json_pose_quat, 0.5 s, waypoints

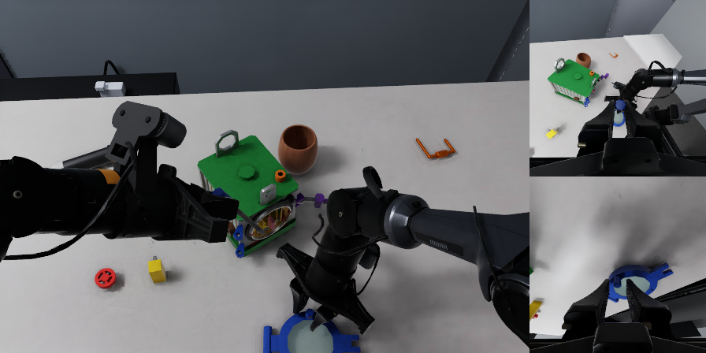R 229 -67 32, -22 24 -94, -76 -65 1, 28. L 266 47 289, 35 -71 -61, -62 -66 42, 14. Camera -8 16 719, 59 -4 -81, -6 -100 0
{"right": {"position": [0.229, -0.067, 0.032], "rotation": [0.066, -0.895, 0.413, 0.152], "gripper": 0.028}, "left": {"position": [0.266, 0.047, 0.289], "rotation": [0.326, 0.863, -0.249, 0.294], "gripper": 0.014}}

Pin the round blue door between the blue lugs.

{"right": {"position": [0.227, -0.066, 0.031], "rotation": [0.069, -0.895, 0.412, 0.155], "gripper": 0.025}, "left": {"position": [0.266, 0.048, 0.287], "rotation": [0.322, 0.865, -0.250, 0.293], "gripper": 0.000}}
